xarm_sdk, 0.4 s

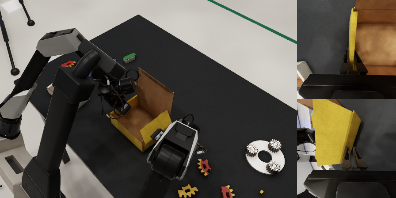R 323 -128 57, 26 68 -69, 22 -74 -64, 11. L 331 88 32, 34 -1 -94, -1 -100 1, 9. Camera -106 -516 964, 45 47 -76, 72 -69 0
right.set_servo_cartesian([322.9, -127.6, 57.2, -137.1, -20.1, -0.7])
right.set_gripper_position(97)
left.set_servo_cartesian([331.0, 87.7, 32.1, 179.7, -20.0, -0.6])
left.set_gripper_position(76)

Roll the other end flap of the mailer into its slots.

right.set_servo_cartesian([317.3, -133.1, 79.9, -135.9, -20.5, -1.3])
right.set_gripper_position(471)
left.set_servo_cartesian([331.0, 87.6, 32.1, 179.7, -20.0, -0.6])
left.set_gripper_position(0)
